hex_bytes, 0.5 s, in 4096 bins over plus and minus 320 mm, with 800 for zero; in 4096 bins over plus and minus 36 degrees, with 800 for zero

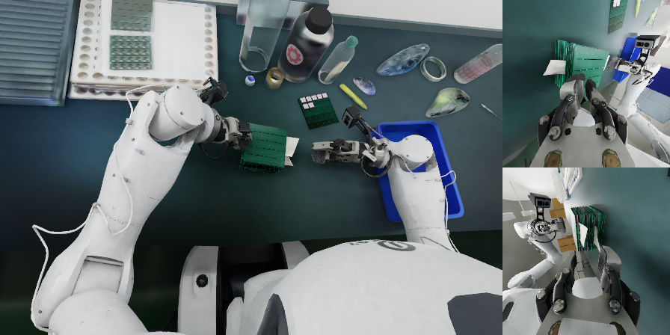R 296 652 239, -94 32 14, 31 95 -3, 40. L 97 615 248, 68 72 16, 70 -70 13, 0. Camera 732, 16 95 26, 99 -17 0

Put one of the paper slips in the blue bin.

80480781A83780080DAD47FF80180D7F27EE7E1FFF
